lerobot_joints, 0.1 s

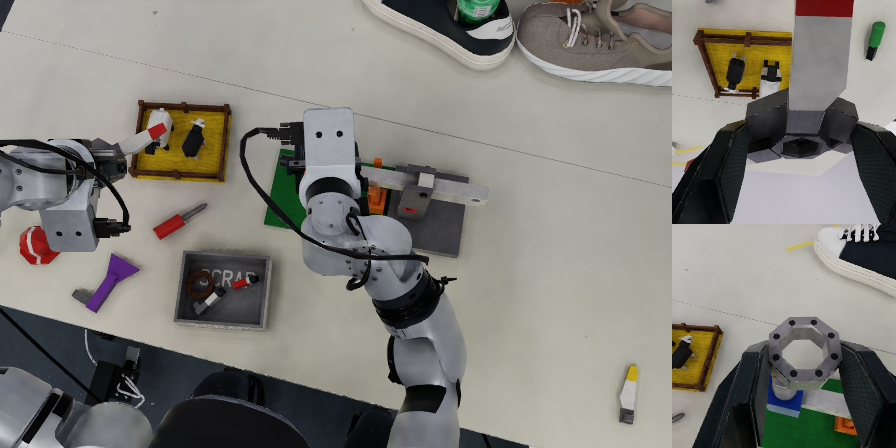R joints -73 -12 19 7 91 63 -72, 394 42 208, 82 29 -50, 32 -95 -2, 36. L joints -133 91 -125 12 29 -62 -43, 296 291 183, 39 12 -91, -28 96 1, 56. Camera 79 -60 947, 28 8 -96, 27 -96 0
{"right_j1.pos": -73.3, "right_j2.pos": -11.7, "right_j3.pos": 19.2, "right_j4.pos": 6.8, "right_j5.pos": 91.5, "right_j6.pos": 62.7, "right_j7.pos": -72.1, "right_grip.pos": 44, "left_j1.pos": -133.3, "left_j2.pos": 91.4, "left_j3.pos": -125.3, "left_j4.pos": 12.2, "left_j5.pos": 29.5, "left_j6.pos": -61.7, "left_j7.pos": -43.3, "left_grip.pos": 68}

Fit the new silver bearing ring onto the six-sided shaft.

{"right_j1.pos": -73.7, "right_j2.pos": -9.9, "right_j3.pos": 21.1, "right_j4.pos": 6.8, "right_j5.pos": 89.8, "right_j6.pos": 62.0, "right_j7.pos": -71.5, "right_grip.pos": 31, "left_j1.pos": -133.3, "left_j2.pos": 91.4, "left_j3.pos": -125.3, "left_j4.pos": 12.2, "left_j5.pos": 29.5, "left_j6.pos": -61.7, "left_j7.pos": -43.3, "left_grip.pos": 55}
